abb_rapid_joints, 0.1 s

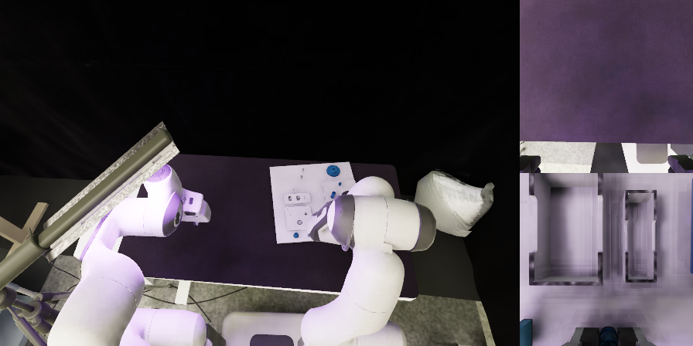R joints -8 21 0 -150 1 171 31, 416 -315 23, 0 0 -100, 8 -100 0, 11. L joints -1 -39 0 -159 1 120 46, 328 243 305, 0 1 -100, -5 -100 -1, 78. Camera -102 -42 1215, 56 3 -83, 2 -100 -3
T_ROB_R: MoveAbsJ [-8.4,21.1,-0.1,-149.8,1.1,171.2,30.7], vmax, fine, tool0;
T_ROB_R: g_MoveTo 11.3;
T_ROB_L: MoveAbsJ [-0.9,-38.9,-0.4,-158.6,0.7,119.6,45.9], vmax, fine, tool0;
T_ROB_L: g_MoveTo 78.0;

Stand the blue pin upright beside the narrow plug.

T_ROB_R: MoveAbsJ [-8.3,21.2,-0.1,-149.6,1.1,171.1,30.8], vmax, fine, tool0;
T_ROB_R: g_MoveTo 25.0;
